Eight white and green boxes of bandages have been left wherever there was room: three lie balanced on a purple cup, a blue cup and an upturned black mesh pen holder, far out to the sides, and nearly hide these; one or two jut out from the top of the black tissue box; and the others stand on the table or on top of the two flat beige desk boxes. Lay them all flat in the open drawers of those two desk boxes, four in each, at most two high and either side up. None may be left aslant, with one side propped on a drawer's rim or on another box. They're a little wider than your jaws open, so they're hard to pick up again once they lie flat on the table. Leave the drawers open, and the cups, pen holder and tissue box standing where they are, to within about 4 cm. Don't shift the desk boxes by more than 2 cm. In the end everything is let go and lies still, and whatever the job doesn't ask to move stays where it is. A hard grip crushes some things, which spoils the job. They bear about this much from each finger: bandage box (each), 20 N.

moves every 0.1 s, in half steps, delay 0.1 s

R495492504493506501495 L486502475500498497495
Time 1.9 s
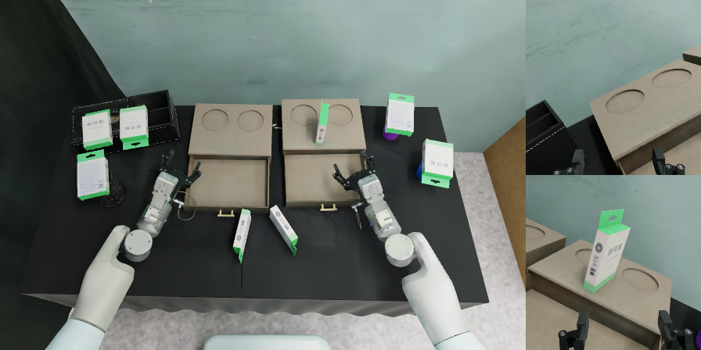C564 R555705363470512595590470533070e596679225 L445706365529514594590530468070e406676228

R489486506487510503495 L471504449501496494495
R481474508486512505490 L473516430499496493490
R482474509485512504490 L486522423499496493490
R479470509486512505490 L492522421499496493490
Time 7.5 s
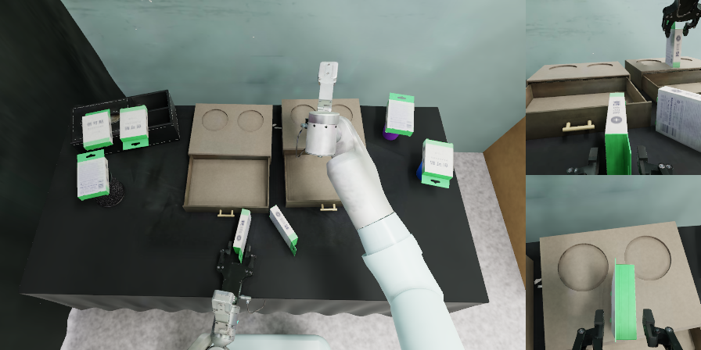C564 R538697386515577562598493484037e562657273 L483721309516501599599499484038e430682189

R500500503500500500490 L499500506500500500490
R497500502500498500490e511490504 L498500504500500500490
R496500501500498500490e512490506 L498498501500500500490
R504498502502500499490 L498500501500500500490
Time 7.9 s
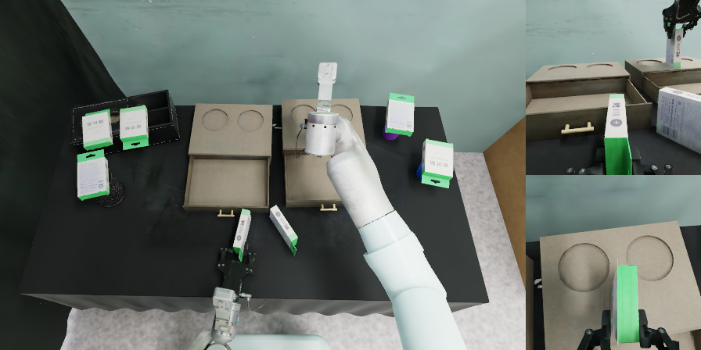C564 R538697387515577562599493485024e562656274 L483721310516501599599499484024e431683190

R500492500501500502490 L498490501500500500490
R499484498498500501490 L498480501500500500490
R502466496498500501495 L498464497500500500495
R502448496501500502495 L497456487500500500495
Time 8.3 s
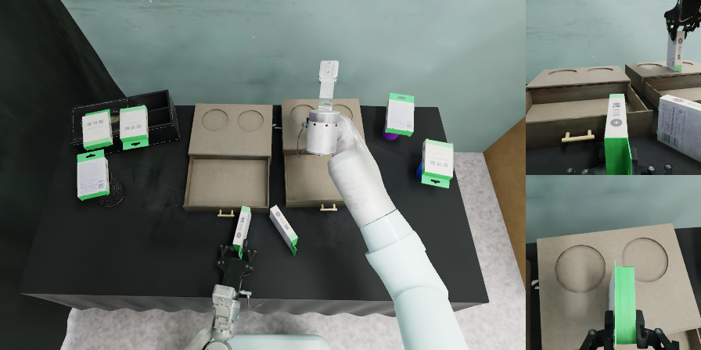C564 R539695387516577561598492484020e563655274 L483717311516500599599500484020e430682190

R505444491501500502495e525486506 L497454480500500500495
R512450486501500502505e532488503 L494458476497500500505
R511470491 L495478481
R500492497 L497498487
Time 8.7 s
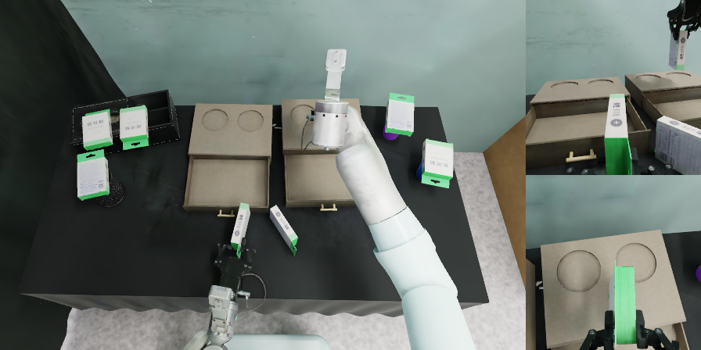C564 R541686385516577562598493484020e566654275 L483709309516500599599500484020e427680186

R496504498 L498508491
R496504498 L497508492
R496504498 L498508491
R496504498 L498508491
L499504496
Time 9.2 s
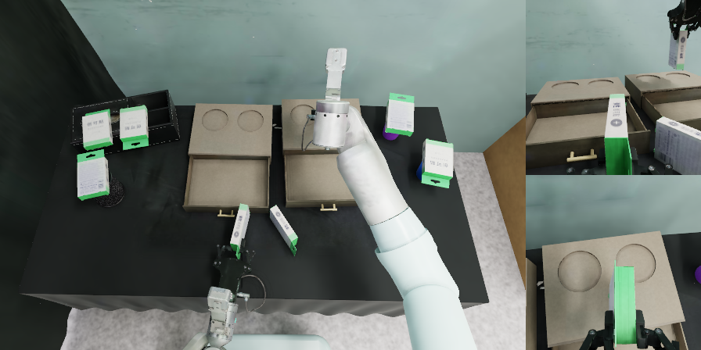C564 R541685384516577562598493484020e567654275 L482708308516501599599499484020e427680185

hold
hold
hold
hold
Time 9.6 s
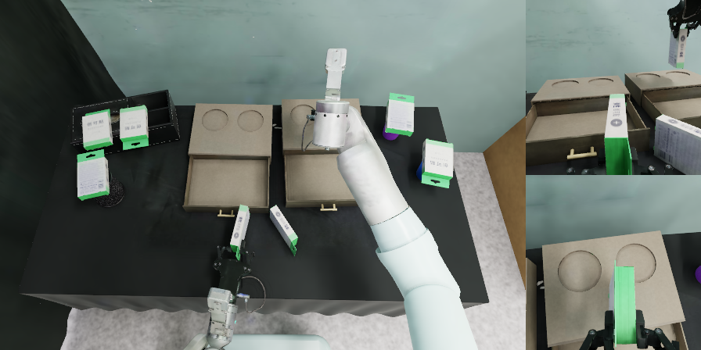C564 R541685384516577562598493484020e568654274 L482708308516501599599499484020e427679184

hold
R501500489504490495500 L495490474
R503500478507482489500 L491480446
R507506467511474484500 L484482477500500503500
R508508461512470483500 L480486523
R513510457512468483500e595502459 L481486550499504518500
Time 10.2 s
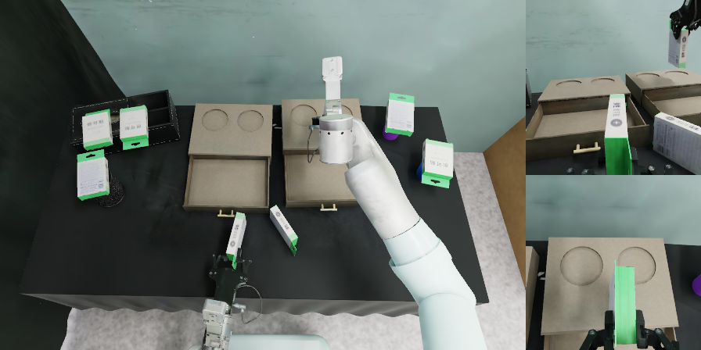C564 R541684380512572569599486498020e576657270 L480706303516502599599500484020e424676181

R511510456514468482500e599488461 L490484559499508531500
R517508457515468481500 L495480552499508534500
R514510456514468482500 L496478544499508534500
R518512455514470482500 L498476540499508534500
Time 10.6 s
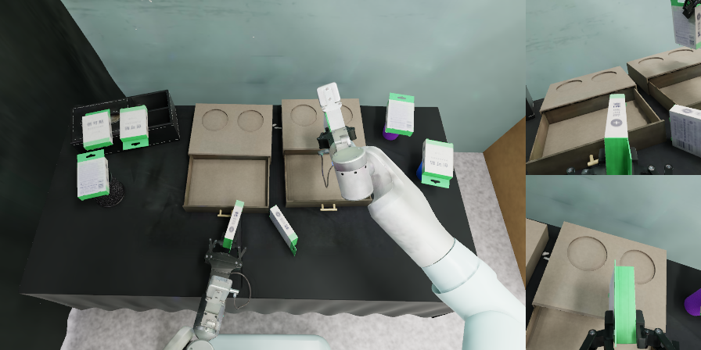C564 R542685372502563578595474519020e594656262 L478706311519511598596521479020e420677186

R516512455514468482500 L499478538500508536500
R518512455512468480500 L502478539499508534500
R520512457512470480500 L504480538499508534500
R520512457512470483500 L507478538499508534500
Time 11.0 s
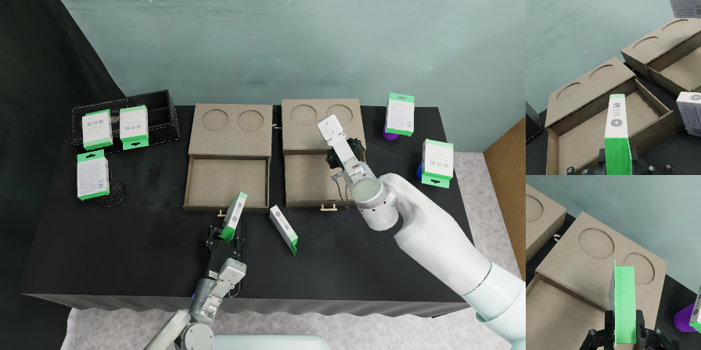C564 R545686364491555583584459536020e609650252 L477705317521520596586544472020e416679192

R520512457512468483500 L507480538499508534500
R524512459514468482500 L509478538499508534500
R524514459514470482500 L509480538499508534500
R527516459511470481500 L512478539499510534500
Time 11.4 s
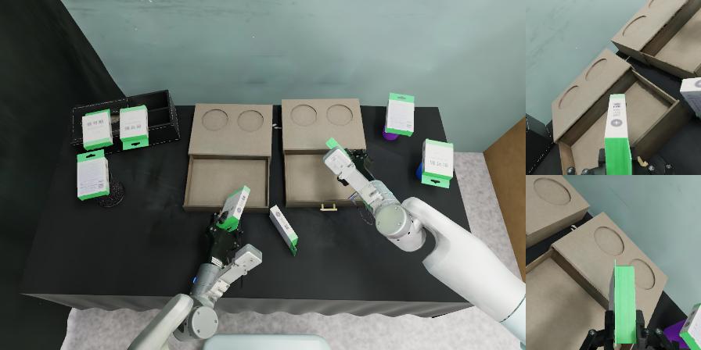C564 R548688356477548585568445549020e619643242 L478704323519530594570563466020e413680201

R525518460512470483500 L512480539499510534500
R530518464514470482500 L513478540499508534500
R529522462511470481500 L513482540499508534500
R534526469512470483500 L513484540499510534500
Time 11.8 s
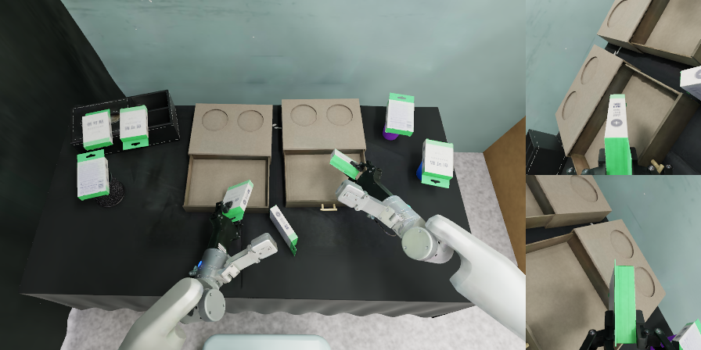C564 R552690348463543582547432556020e624637234 L480704329516539591550576459020e411680215

R534530476512470483500 L513486540497510535500
R533538490511472481500 L515484542498508537500
R526538505514472482500 L516484541500508536500
R518536517514470482500 L517488542500510536500e510476588
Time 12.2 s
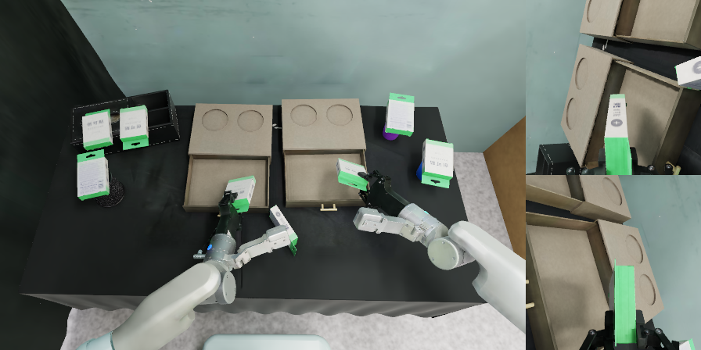C564 R557695344449540577525422557020e626634231 L482704335510547588526584452020e410677233

R512534521512470483500 L517490545498510537500e516472586
R505534536512472486500 L519504557498506530500
R502538544510476487500 L516510566501506524500
R500530536508484491500 L510508553501504517500
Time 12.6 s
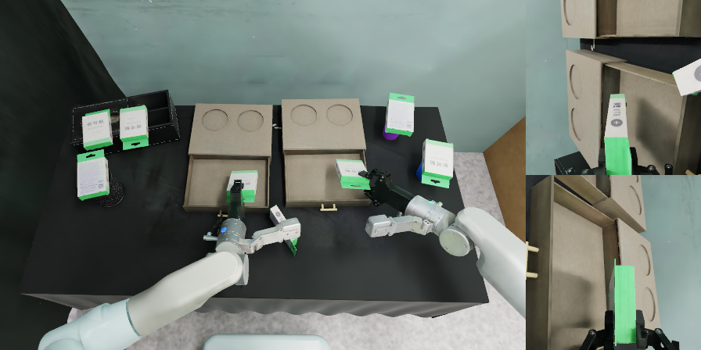C564 R559703349438540568503415553020e623638237 L485707343503551586504586449020e413673248

R495526529504494495500 L506510541502502506500
R492528526 L506512534e527522486
R490526523 L500518526e530526480
R493522518 L501530512
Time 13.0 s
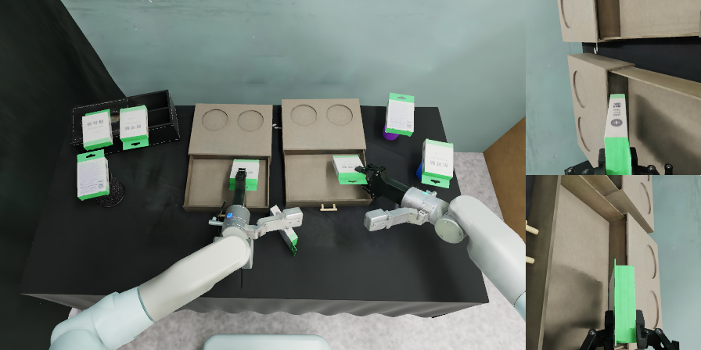C564 R559708355437540566498414551020e618643244 L486709351502550587498587450020e417673251

R493520513 L503522513
R493516511 L501514512
R492514509 L502512509
R495514509 L502512509e517514487
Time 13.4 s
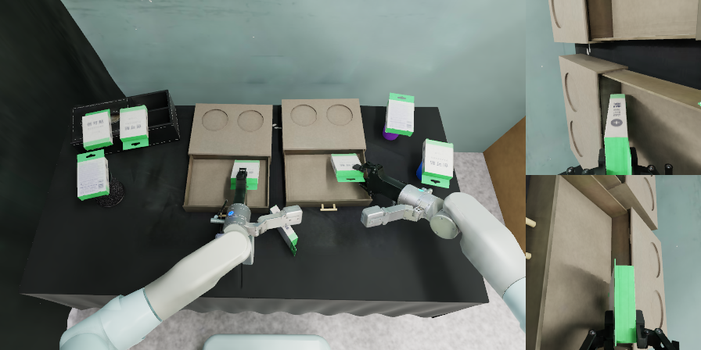C564 R559711358437540566498414551020e615645247 L486713353502551586499586449020e421676249

R493514508 L502512509e522516486
R493514508 L502516506
R494510505 L501510504
R493506501 L502504503
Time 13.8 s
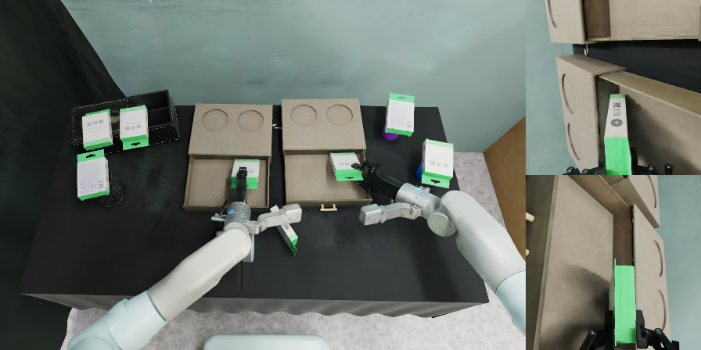C564 R559714360437540566498414551020e614646249 L486715355502551586499586449020e423678248

R494504499
R494502499
R494502499
R496502498
R496502498
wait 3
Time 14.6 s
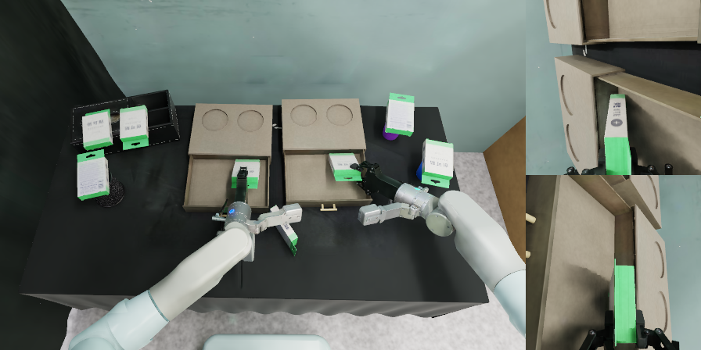C564 R558714360436540566498414551020e613647249 L486716355502551586499586449020e424678248

hold
R499498498500500500516 L500498497500500500516
R500498497500500500516 L500496497500500500516
R503492488500500500514 L500492487500500500514
R505486481500500500505 L498488478501500502505
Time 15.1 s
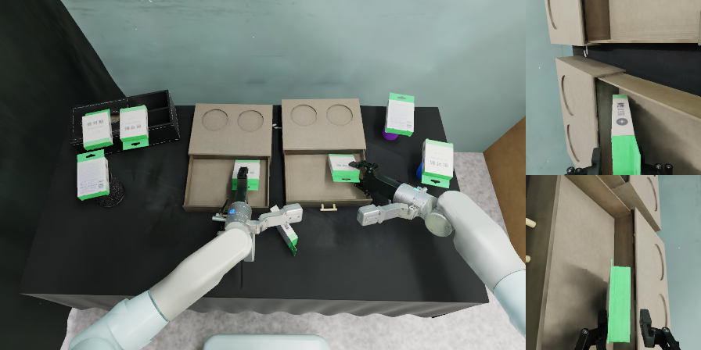C564 R557714359436540566498414551034e614646248 L486715355502551586499586449035e423678247

R505478468500500500506 L499480463498500501506
R505470458500500500505 L498474451e484506472
R506464452500500500509 L500466447500502500509e483508468
R506462452500500500507 L499470443499500498507
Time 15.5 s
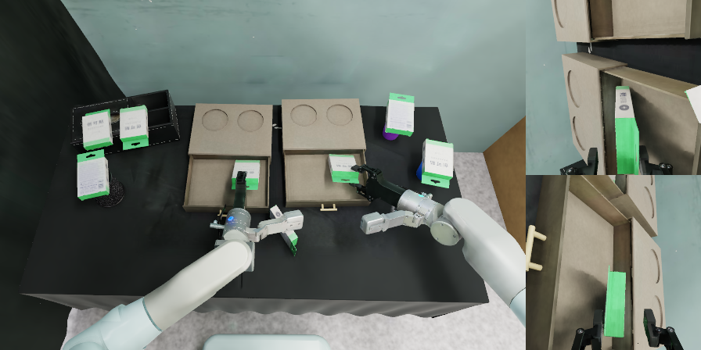C564 R557709352436540565498414550042e619643243 L486710348501551586498586449043e420678245

R503452462498502501506 L497456457500500500506
R504442472 L501446469e489498493
R503456488 L501456489e499502493
R507480499 L502486496
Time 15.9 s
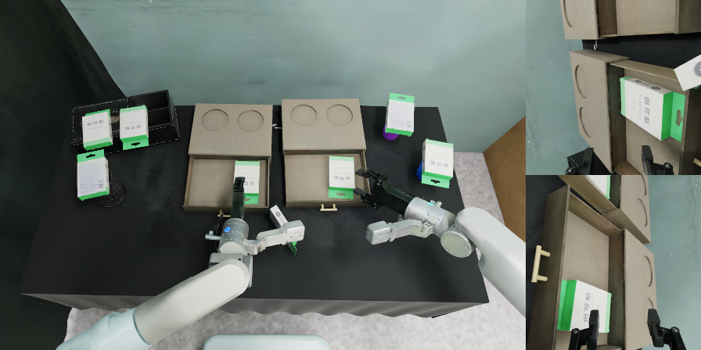C564 R557700345436540565498414551049e624637235 L485701340501551586498586449049e417678243

R504496502 L502504496
R504496502
R504496502
R504498502
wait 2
R520502497506506498500 L472504506506498501500
R539504492512510496500 L447504513511496501500
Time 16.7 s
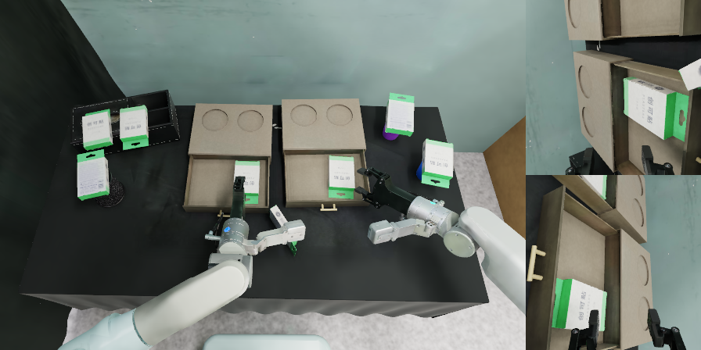C564 R559699345437539567499413550049e624636234 L485700340502550587499587450050e417678241

R551514484512514496500 L428508518512494503500
R551518481512516496500 L426508519514494502500e488512439
R545518480509514495500 L428508518511494501500e495514441
R545518480509512495500 L428516515508492501500
